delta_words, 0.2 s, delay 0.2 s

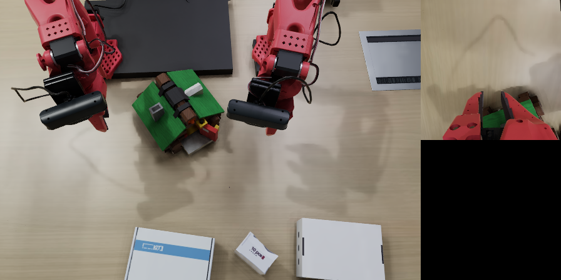R -187 549 248, 5 99 -15, -6 15 99, 23. L 97 558 245, 0 100 -5, 3 5 100, 25. Camera 641, -1 93 36, 100 1 0

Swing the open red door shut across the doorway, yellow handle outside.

R left 16 down 6 away 2 tipnear 1 cw 5 close 1 L left 55 down 1 away 7 tipaway 2 ccw 15 open 1
